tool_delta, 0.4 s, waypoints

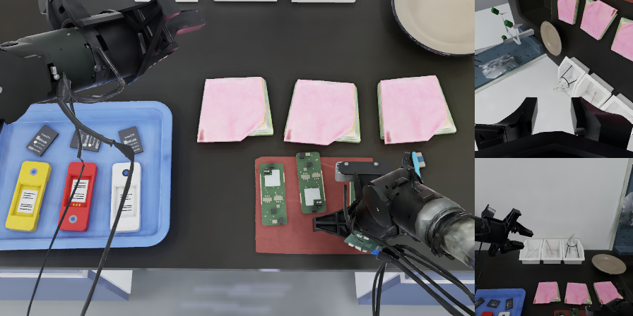R 191 839 202, -1 100 1, -100 -1 1, 0. L -70 468 339, 64 49 59, -61 79 1, 40. Camera 854, -1 93 38, 100 1 0

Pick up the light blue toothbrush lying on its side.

R463497498501501500500 L500500500500500500501
